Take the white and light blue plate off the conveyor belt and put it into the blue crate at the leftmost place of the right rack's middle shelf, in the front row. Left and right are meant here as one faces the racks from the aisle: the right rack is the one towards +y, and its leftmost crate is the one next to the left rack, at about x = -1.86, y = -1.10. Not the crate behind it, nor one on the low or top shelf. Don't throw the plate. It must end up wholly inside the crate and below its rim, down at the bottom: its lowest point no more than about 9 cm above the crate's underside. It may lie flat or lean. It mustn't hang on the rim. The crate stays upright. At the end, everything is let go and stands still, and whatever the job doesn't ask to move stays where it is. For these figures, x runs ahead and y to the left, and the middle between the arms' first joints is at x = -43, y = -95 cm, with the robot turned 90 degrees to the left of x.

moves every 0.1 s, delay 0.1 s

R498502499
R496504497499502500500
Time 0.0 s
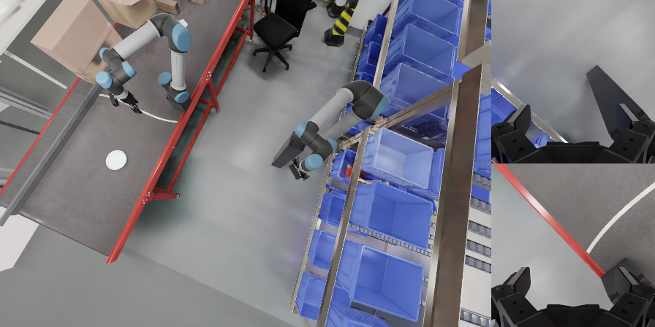C579 R309768400501600500456500590085 L587768289503600501454500589085

R486514491498506500500
R477523486496510501500
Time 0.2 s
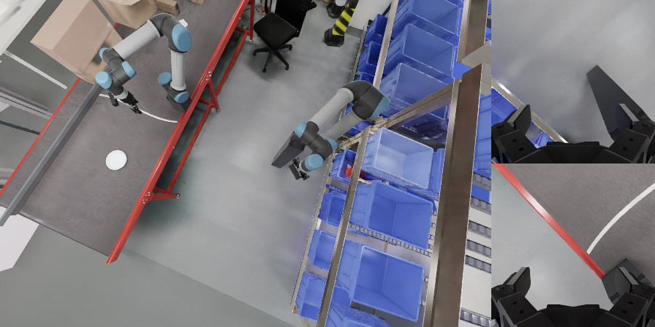C579 R309769400500600499457501590085 L587768289503600501454500589085

R461539477494517501460
R448552469492523501460
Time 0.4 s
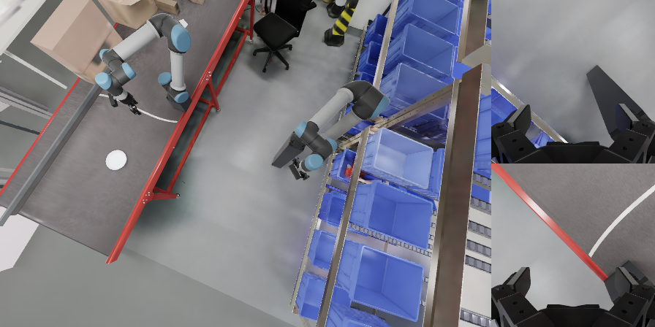C579 R305771398500600497461502592085 L587768289503600501454500589085

R436564462489529502460
R428572457488533502490
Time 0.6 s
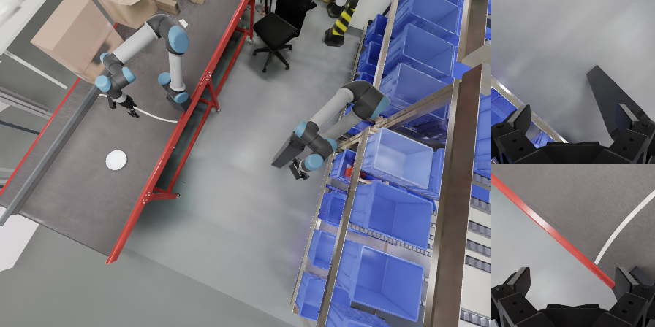C579 R299778394498600494470505595076 L587768289503600501454500589085

R423577454487535502460
R421579453486537502467
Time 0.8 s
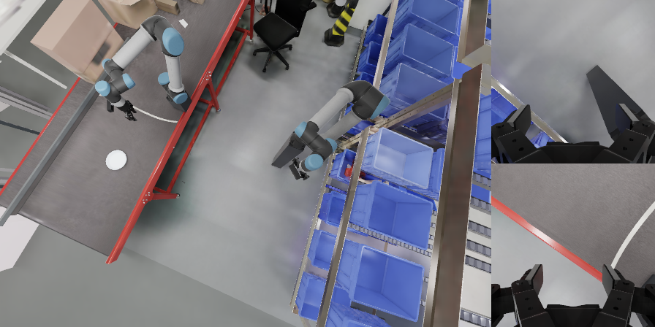C579 R289786388496599489484510598045 L587768289503600501454500589085

R419581453486538502482
R419581453485538502483
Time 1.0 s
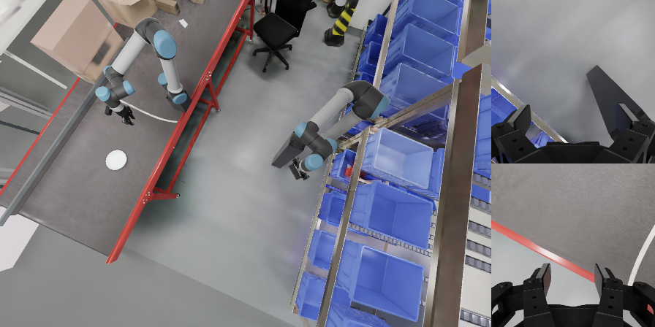C579 R279795382492598484499516599040 L587768289503600501454500589085

R419582453485539502488
R419582453485539502500
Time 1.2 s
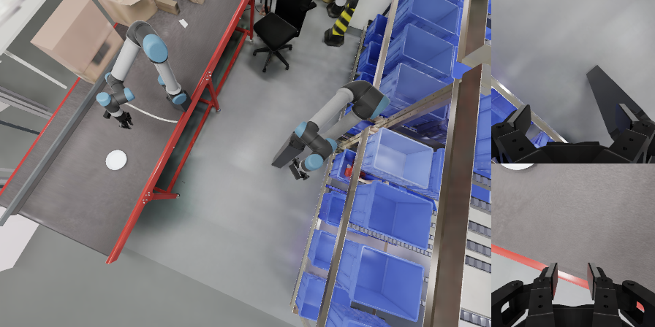C579 R269805376488597479514522596027 L587768289503600501454500589085

R419582453485539502500
R419582453486538502500
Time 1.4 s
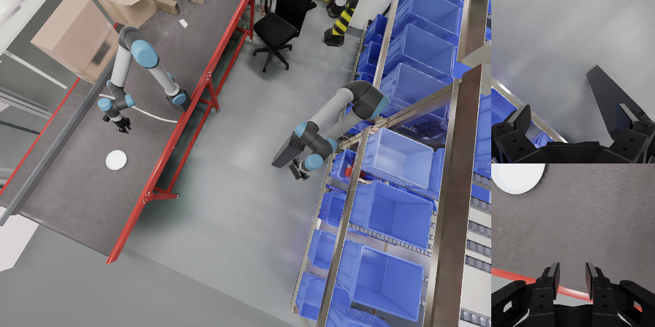C579 R259814370483596475530529591028 L587768289503600501454500589085

R419581453486537502500
R419581453486536502500
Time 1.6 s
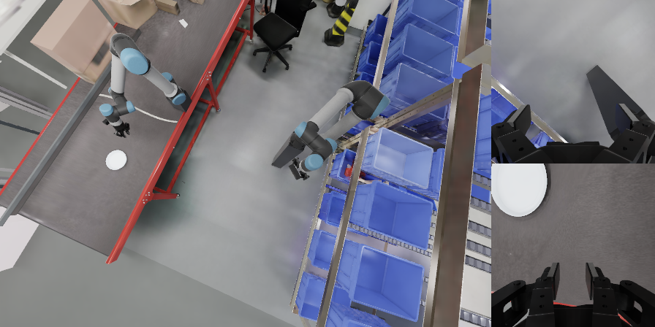C579 R249824365478594473543534584028 L587768289503600501454500589085

R423579455488533502500
R426576457489529502500
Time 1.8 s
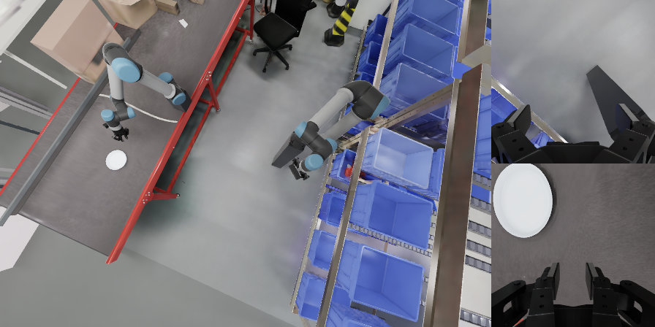C579 R239833359473592471554539574028 L587768289503600501454500589085

R433571461492522502500
R440566465494516501500
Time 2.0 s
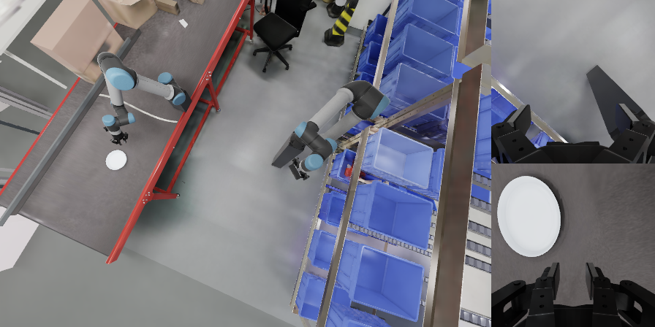C579 R230842354469590471562543565028 L587768289503600501454500589085

R451557471496510501500
R459549476498506500500
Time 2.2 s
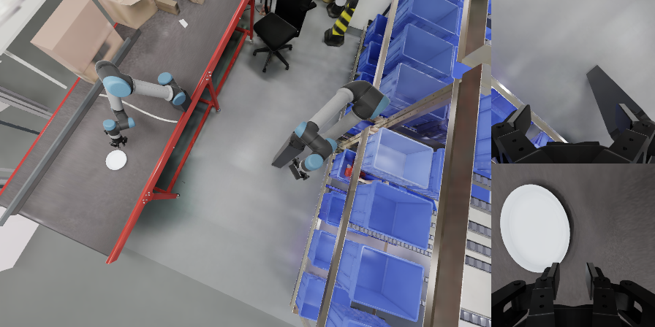C579 R223849350466589470566545561028 L587768289503600501454500589085

R470538482499503500500
R478528488
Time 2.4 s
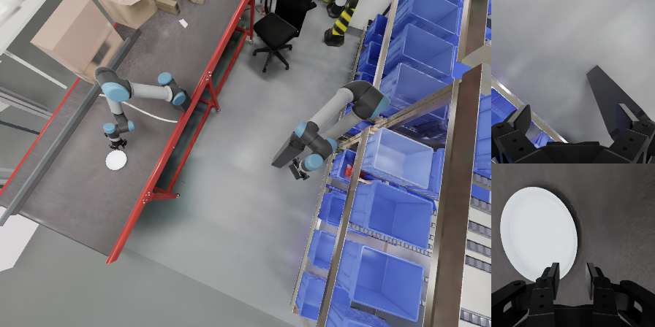C579 R218855347466589470567545559028 L587768289503600501454500589085

R487519493
R493512497
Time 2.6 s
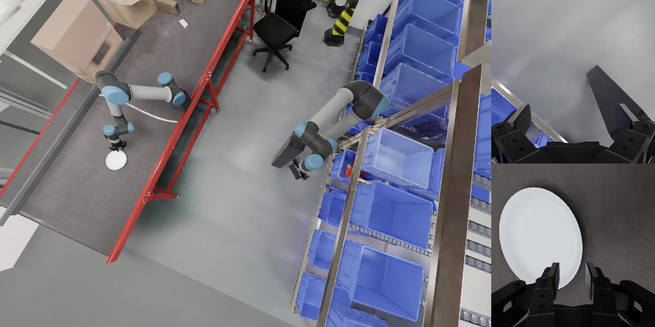C579 R216857345466589470567546558028 L587768289503600501454500589085

R496507499
R498504500
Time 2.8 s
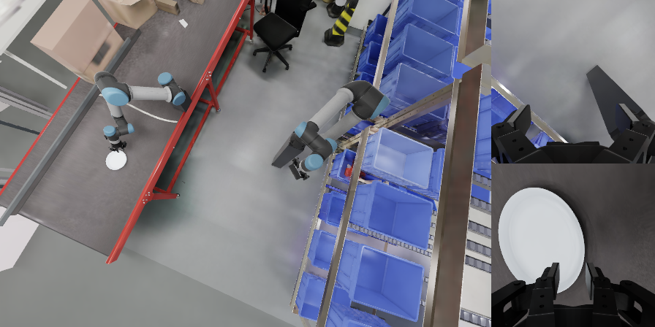C579 R215858345465589470567546558028 L587768289503600501454500589085

R499503501
R500502501
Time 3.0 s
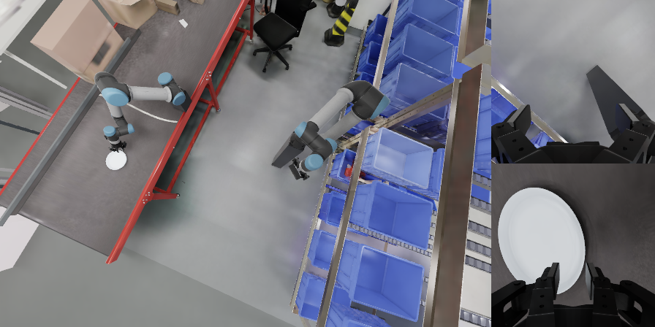C579 R215859345465589470567546558028 L587768289503600501454500589085

R500502501
hold
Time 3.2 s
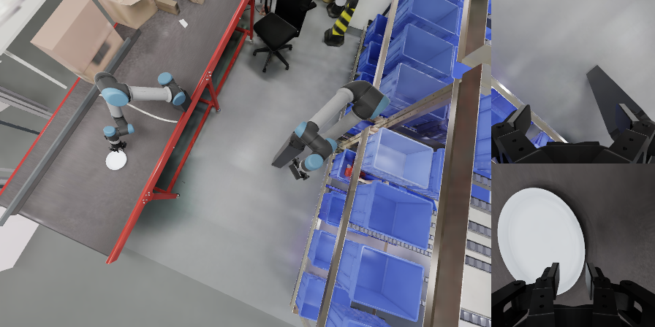C579 R215859345466589470567545558028 L587768289503600501454500589085

hold
hold
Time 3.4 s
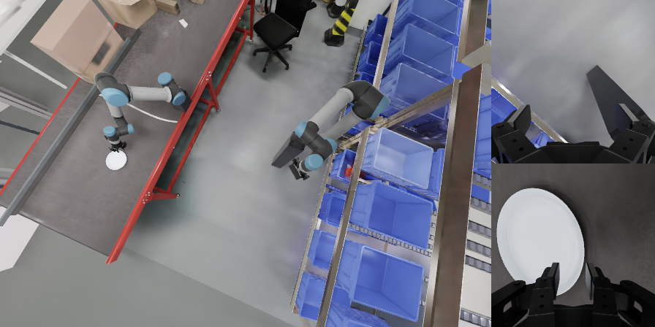C579 R215859345466589471567545558028 L587768289503600501454500589085

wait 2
R500501500
R500503500
R499509499
R498516499
R496525497
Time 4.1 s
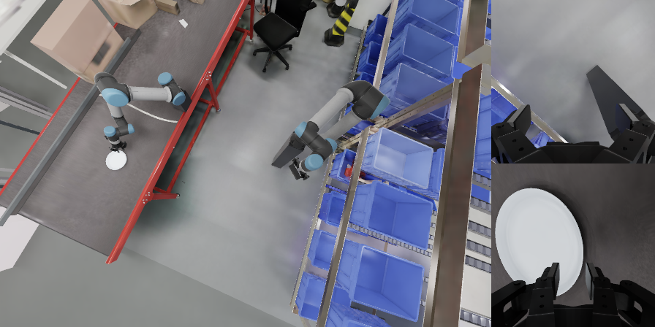C579 R215861345466589471568545558028 L587768289503600501454500589085

R495533496
R493536495
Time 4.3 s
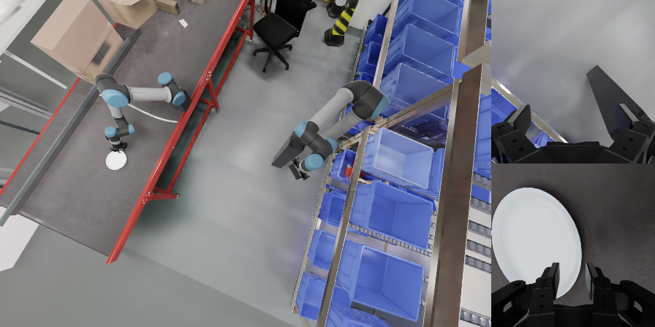C579 R214864345466589471568545558028 L587768289503600501454500589085

R492537494
R492533494
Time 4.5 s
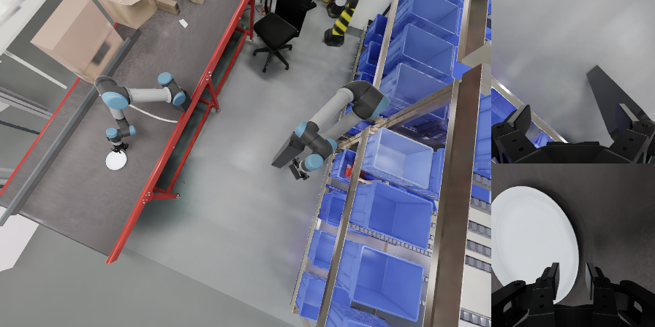C579 R214868344466589471568545558028 L587768289503600501454500589085

R492529493
R493523494500500500486
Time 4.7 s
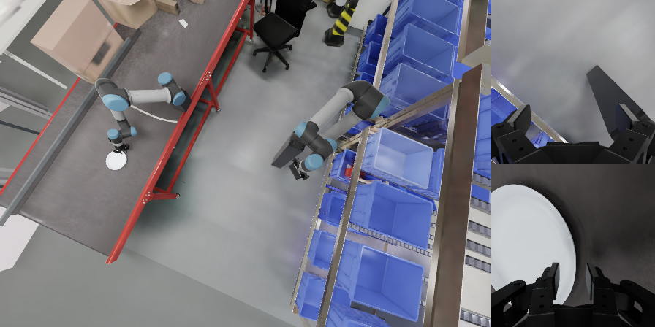C579 R213872343466589471568545558028 L587768289503600501454500589085

R494518495500500500486
R496512496500500500486
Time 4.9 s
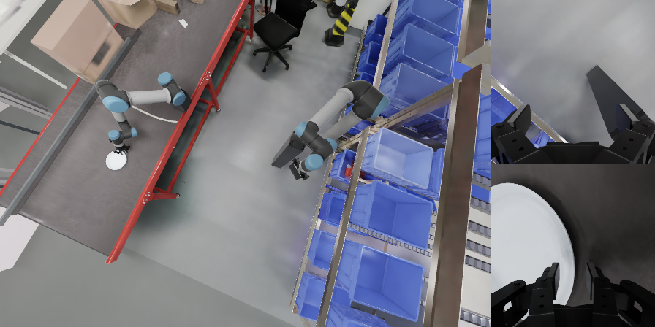C579 R212875343466589471568545558028 L587768289503600501454500589085

R497508497
R498504498500500500479
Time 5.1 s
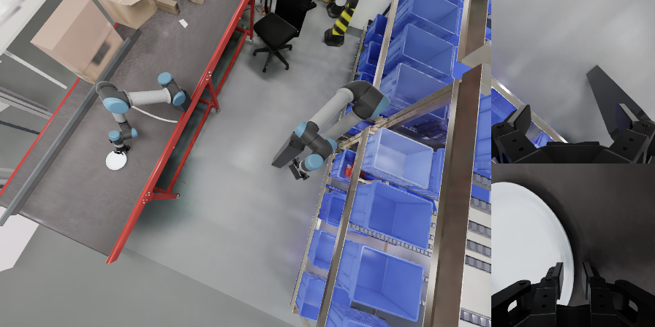C579 R211877343466589471568545558014 L587768289503600501454500589085

R499502498500500500486
R499501499500500500486
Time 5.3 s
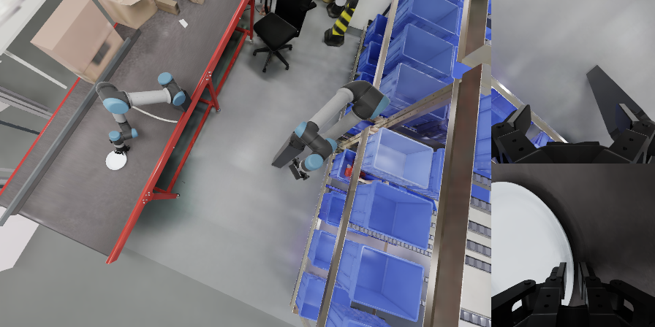C579 R211877342466589471568545558014 L587768289503600501454500589085

R500501499500500500486
R500501499500500500494
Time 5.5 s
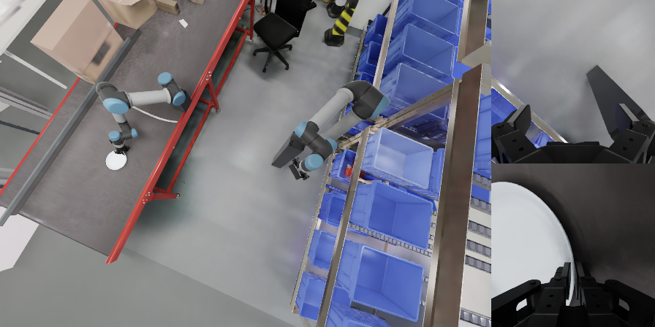C579 R211877342466589471568545558004 L587768289503600501454500589085

R501500500
hold
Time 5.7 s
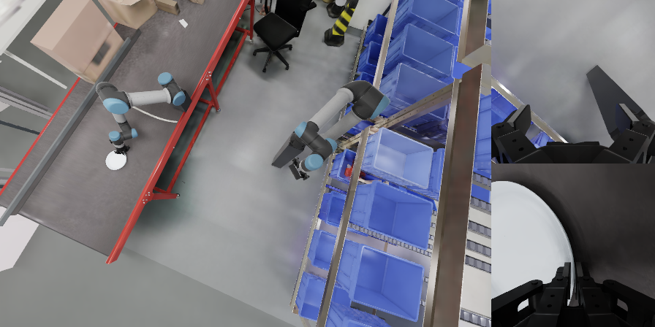C579 R211877342466589471568545558004 L587768289503600501454500589085

R501499500
R501497500
R502491500
R503485500
R510473498499499501496
R516463497498498502496
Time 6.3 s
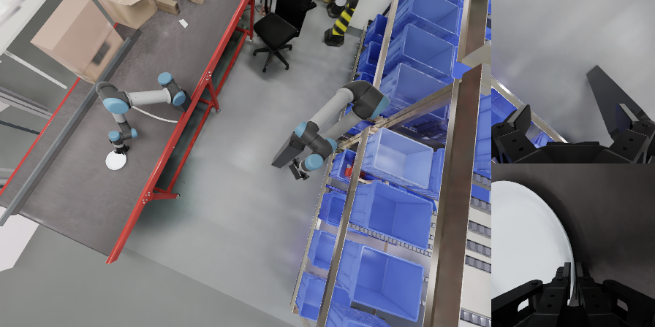C579 R211875342466589471568545558004 L587768289503600501454500589085

R530452494496495504496
R541445492495494505496
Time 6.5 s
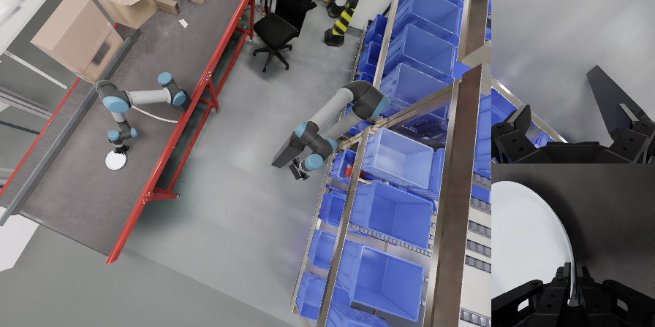C579 R213871342466589470567546559004 L587768289503600501454500589085

R557442489494491506496 L497501500500499500500
R570441486493489506496 L495502500500498501500
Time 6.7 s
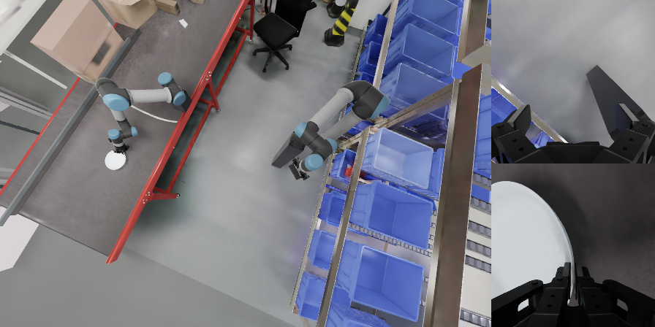C579 R219865341465588467564548559004 L587768289503600501454500589085

R585447483494486505496 L484505501501494502500
R596453481494483504496 L475508501501491504500
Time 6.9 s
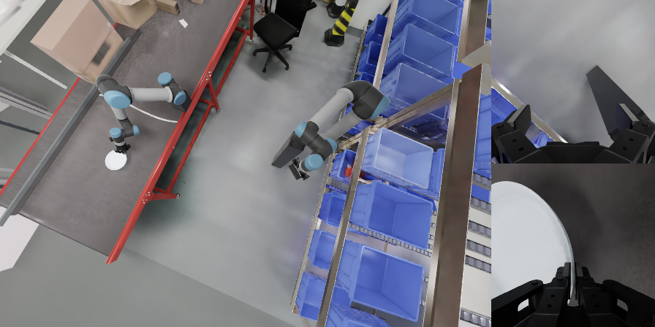C579 R227858339464586464561551561004 L587768289502600501453500588085

R608461480496481503496 L459513502502485507500
R616467479496479502496 L446517502503481509500
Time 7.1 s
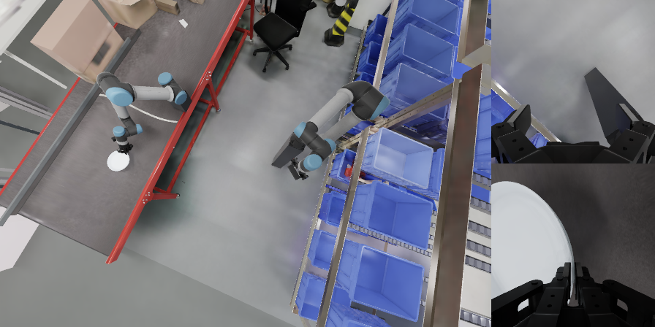C579 R239853337466585459555553564004 L583769289500600501450499586085

R621472478497478502496 L435520503503476511500
R625475478497477501496 L427523503504473512500
